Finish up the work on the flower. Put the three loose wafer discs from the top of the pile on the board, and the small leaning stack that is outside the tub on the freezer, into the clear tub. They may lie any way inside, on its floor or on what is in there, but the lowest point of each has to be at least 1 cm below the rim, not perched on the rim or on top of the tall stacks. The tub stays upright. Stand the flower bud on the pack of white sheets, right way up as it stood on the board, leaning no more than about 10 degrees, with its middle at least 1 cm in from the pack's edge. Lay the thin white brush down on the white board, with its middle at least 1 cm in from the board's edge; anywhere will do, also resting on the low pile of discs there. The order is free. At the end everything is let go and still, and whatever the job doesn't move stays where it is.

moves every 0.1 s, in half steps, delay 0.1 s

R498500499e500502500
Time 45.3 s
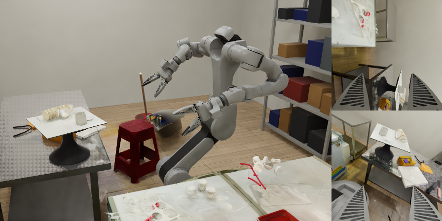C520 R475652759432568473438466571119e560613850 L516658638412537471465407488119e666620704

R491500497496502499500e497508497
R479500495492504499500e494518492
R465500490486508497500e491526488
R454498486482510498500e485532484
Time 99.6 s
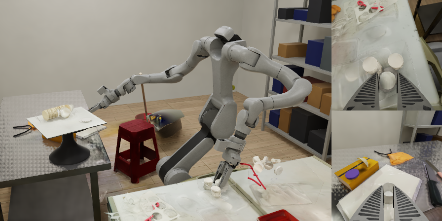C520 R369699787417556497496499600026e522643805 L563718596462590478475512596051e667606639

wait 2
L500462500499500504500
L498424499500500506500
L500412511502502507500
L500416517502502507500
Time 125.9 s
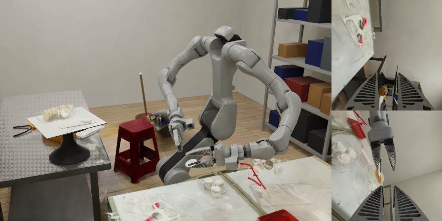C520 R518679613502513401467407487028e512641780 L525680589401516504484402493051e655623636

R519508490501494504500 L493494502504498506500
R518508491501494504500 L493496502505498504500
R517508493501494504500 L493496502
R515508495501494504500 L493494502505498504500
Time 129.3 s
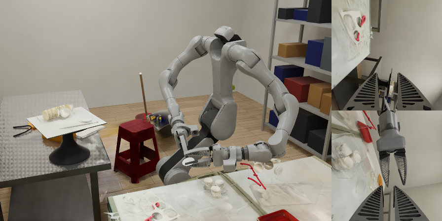C520 R526683603510514401477404484028e514641769 L523678588400510501490402485051e654626637

R499498485
R499498485501502498485
R497498484501502498485
R496498486500502500492
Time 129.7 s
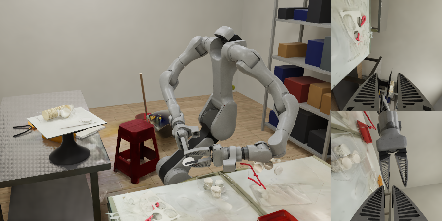C520 R527683601510514402477404484012e515641766 L523678588400510501490402485051e654626637

R494500487
R496500488
R496498488
R500496489
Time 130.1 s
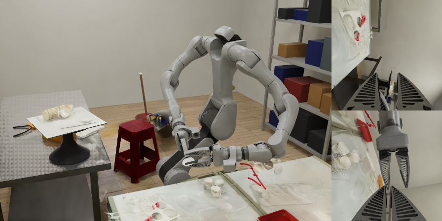C520 R527684599509515402478404484012e515641764 L523678588400510501490402485051e654626637

R497498490
R496498492
R496496492
R496496492
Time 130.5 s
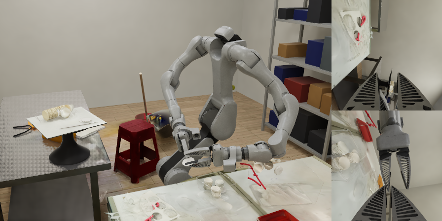C520 R527684597509515402478404483012e516641762 L523678588400510501490402485051e654626637

R496496492
R496496492
R496496492
R496496492
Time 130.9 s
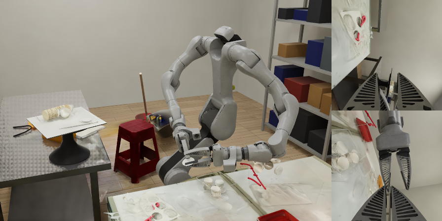C520 R527685596509515402478404483012e517641761 L523678588400510501490402485051e654626637

R496496492
R496496492
R494496492
R494496492
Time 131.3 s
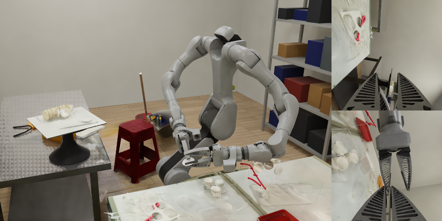C520 R527685595509515402478404483012e517641760 L523678588400510501490402485051e654626637

R496496494
R497494497
R494496498
R494496498
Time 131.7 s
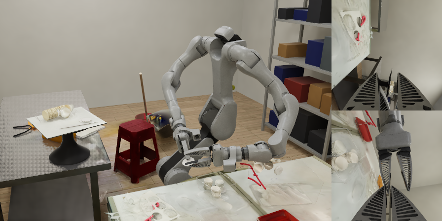C520 R527684595509515401478404484012e517641760 L523678588400510501490402485051e654626637

hold
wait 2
R498498499500500500496
hold
R500498500500500500495
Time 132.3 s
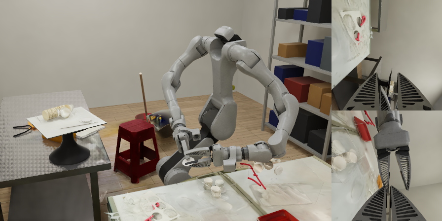C520 R527684595509514401477404484006e517641760 L523678588400510501490402485051e654626637

R500498500500500500495
hold
hold
hold
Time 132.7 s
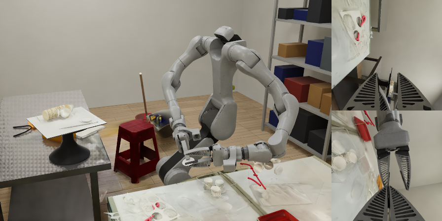C520 R527684595509514401477404484002e517641760 L523678588400510502490402484051e654626637

hold
R501498498500500500508
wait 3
R499498502
R499498504
R499496504
R498498506
R500498506
